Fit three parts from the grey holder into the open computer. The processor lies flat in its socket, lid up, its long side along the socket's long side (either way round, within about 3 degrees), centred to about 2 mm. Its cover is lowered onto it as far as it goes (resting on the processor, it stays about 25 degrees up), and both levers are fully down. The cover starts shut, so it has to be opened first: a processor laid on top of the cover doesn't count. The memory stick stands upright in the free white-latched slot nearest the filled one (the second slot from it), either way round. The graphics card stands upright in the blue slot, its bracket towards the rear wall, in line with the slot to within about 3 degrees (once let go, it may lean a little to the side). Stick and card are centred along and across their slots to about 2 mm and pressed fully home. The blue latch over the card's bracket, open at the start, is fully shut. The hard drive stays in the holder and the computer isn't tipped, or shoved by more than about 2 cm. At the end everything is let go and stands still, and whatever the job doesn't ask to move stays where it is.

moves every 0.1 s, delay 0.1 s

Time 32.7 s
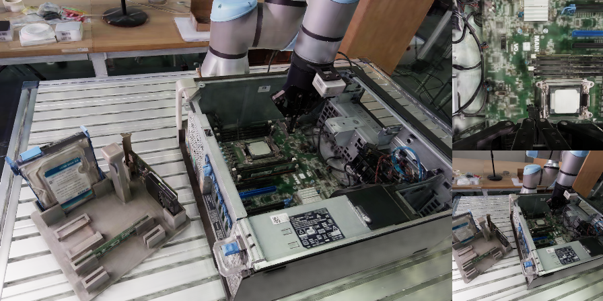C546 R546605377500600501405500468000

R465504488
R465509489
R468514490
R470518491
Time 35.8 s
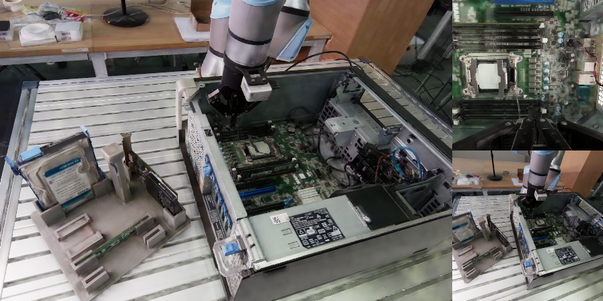C546 R514605377497599510405500468000

R532501512
R534506511
R534511511
R532516510
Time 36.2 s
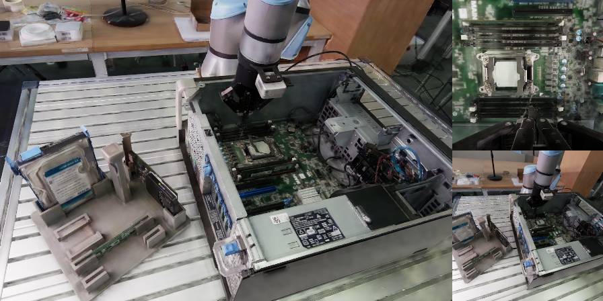C546 R521606380497599511405500468000

R529520509
R524522508
R520523507
R516522505
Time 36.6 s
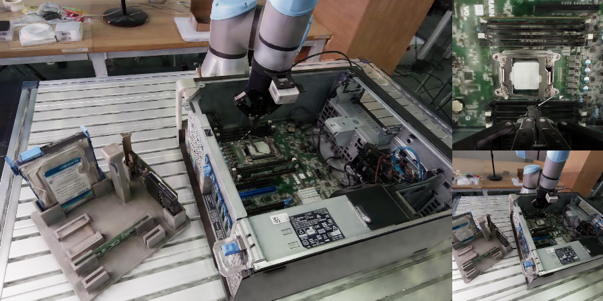C546 R528610382497599511405500468000

R512521504
R509519503
R506516502
R504513501
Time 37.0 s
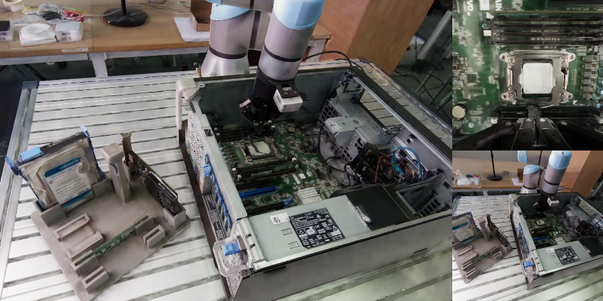C546 R531615383497599511405500468000

R503510501
R502507501
R502505500
R501504500
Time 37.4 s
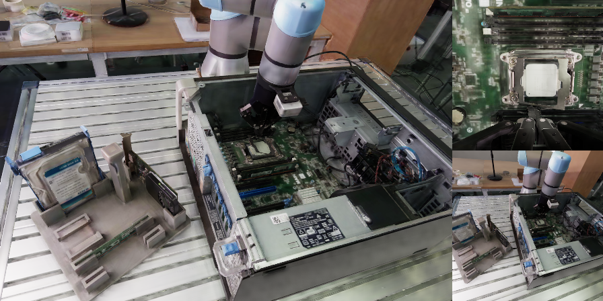C546 R531618384497599511405500468000

R501503500
hold
hold
hold
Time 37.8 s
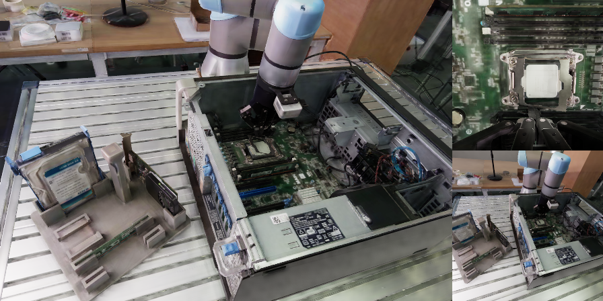C546 R531619384497599511405500468000

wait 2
R501487499
R500475499
R499452492
R497432486
R496416480
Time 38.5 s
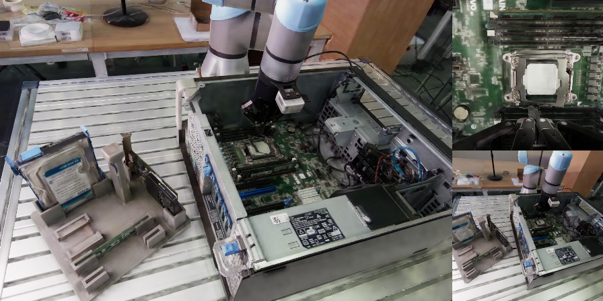C546 R532614383497599511405501468000

R495407476
R491406472
R487409470
R476422463499507501500
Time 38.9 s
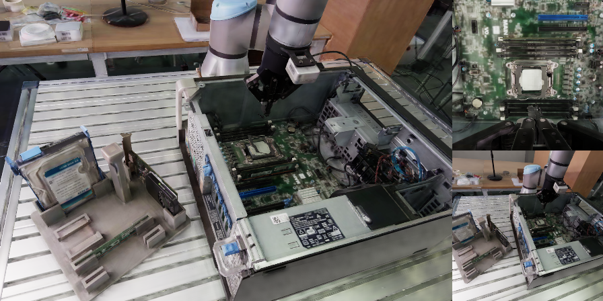C546 R531593377497599511405501468000

R467433458498513501500
R452452449497522501514
R441467442497529501505
R431480436497534501508
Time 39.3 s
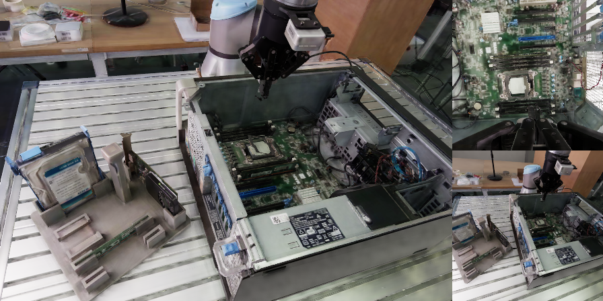C546 R524577367497599510403500477000

R425489432497536501508
R421494430496537501500
R419497429496538501506
R418498428496538501507
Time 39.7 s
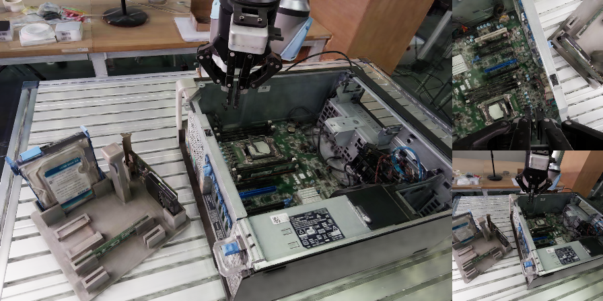C546 R508573351499600508400499506008

R417499428496539501507
R417499428496539502509
R417499428496539502507
R421505432496539502506
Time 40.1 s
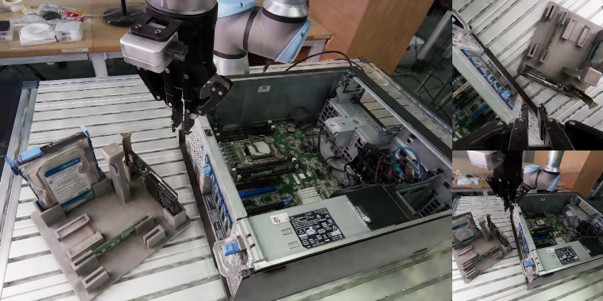C546 R489573332500600504407499537015

R426511436496538501506
R439524447497531501500
R449535457498523500500
R464551470499514500500
